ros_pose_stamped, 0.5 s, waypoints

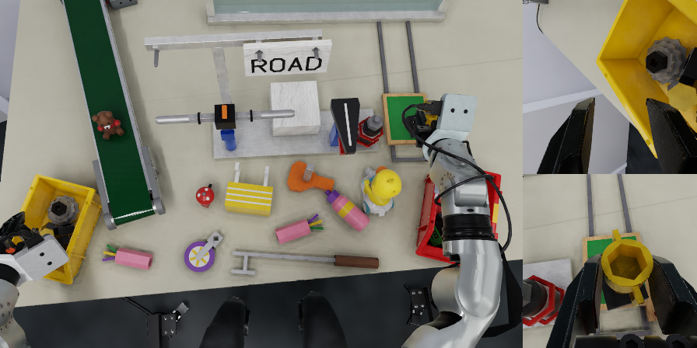R 456 -293 110, 85 -7 -52, -10 -99 -2, 32. L 262 394 124, 80 7 -60, -57 -24 -78, 36. Camera 138 14 821, 28 0 -96, -2 -100 0
right_pose: {position: {x: 0.4558, y: -0.2931, z: 0.1098}, orientation: {x: 0.869, y: -0.050, z: 0.492, w: 0.014}}
right_gripper: {position: 0.0318}
left_pose: {position: {x: 0.2620, y: 0.3938, z: 0.1241}, orientation: {x: -0.714, y: 0.539, z: -0.333, w: 0.298}}
left_gripper: {position: 0.0363}

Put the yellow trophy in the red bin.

right_pose: {position: {x: 0.3985, y: -0.2943, z: 0.1526}, orientation: {x: 0.853, y: 0.131, z: 0.488, w: -0.128}}
right_gripper: {position: 0.0203}
left_gripper: {position: 0.0368}
